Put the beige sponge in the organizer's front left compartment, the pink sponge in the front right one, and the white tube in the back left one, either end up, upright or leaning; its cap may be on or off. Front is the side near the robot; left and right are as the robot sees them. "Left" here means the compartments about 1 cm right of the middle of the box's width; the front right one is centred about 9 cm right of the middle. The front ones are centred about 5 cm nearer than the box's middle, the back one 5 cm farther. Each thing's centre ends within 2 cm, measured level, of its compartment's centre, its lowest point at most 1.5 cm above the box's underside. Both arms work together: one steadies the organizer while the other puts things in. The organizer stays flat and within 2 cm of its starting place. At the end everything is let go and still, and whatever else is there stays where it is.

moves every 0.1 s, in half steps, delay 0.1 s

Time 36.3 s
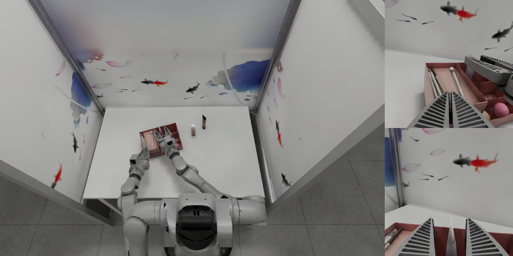C558 R438805442454513588588501547054e537799304 L418810411508538592599486498005e421785248

R549484404500500498500 L506456473502502498517
R554484396502500498500 L506456467502500498514
R549486402504500501500 L507464465500500498518
R546490411 L506468467500502498512
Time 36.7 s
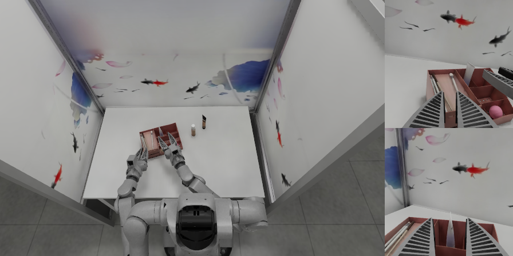C558 R449799422453511588588501547054e548801288 L417802404507537592599486498028e422781243

R536492430504500501500e540496431 L506476473500502498514
R528494445e530494443 L507480477500502500509
R512500467 L508486487500502500505
R506502487 L508492497
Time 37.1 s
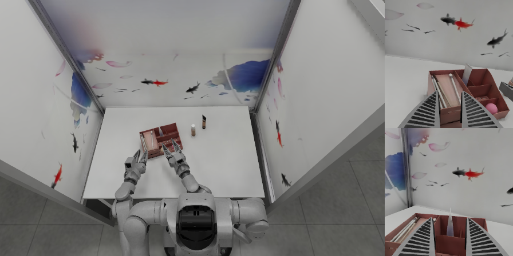C558 R453797414453509588588500547054e554801280 L417799400508538592599487497038e424779240

R501504496 L508494501
R500500498 L508492501
R500500498 L508492501
L506494501
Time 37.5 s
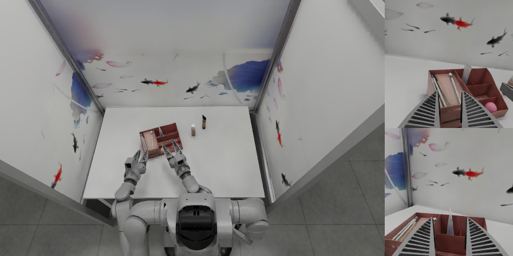C558 R453798413453509588588500547054e554801279 L417799400508538592599486497038e424779240

L504496501
L504496503
hold
hold
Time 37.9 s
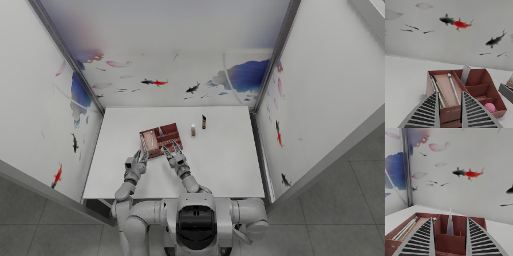C558 R453798413453509588588500547054e554801279 L418799400508538592599486497038e424779240

hold
hold
hold
hold
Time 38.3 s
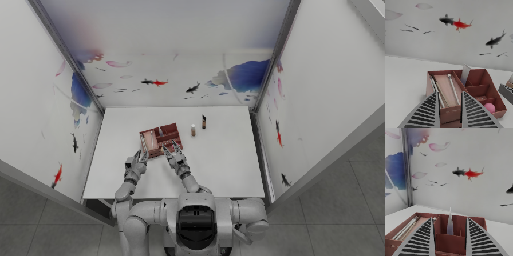C558 R453798413453509588588500547054e554801279 L418799400508538592599486497038e424779240

hold
hold
hold
hold
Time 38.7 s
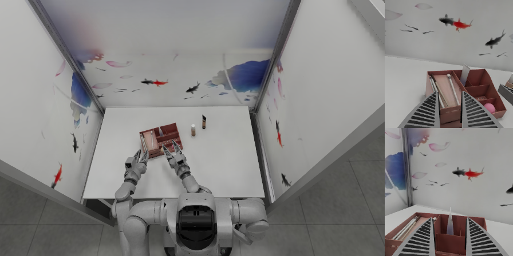C558 R453798413453509588588500547054e554801279 L418799400508538592599486497038e424779240

hold
hold
hold
hold
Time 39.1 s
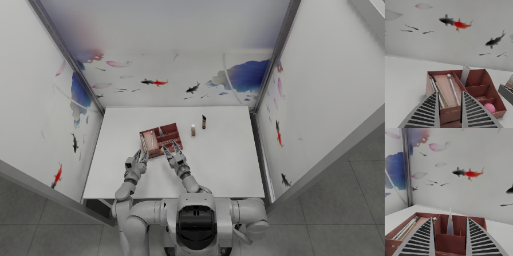C558 R453798413453509588588500547054e554801279 L418799400508538592599486497038e424779240

done
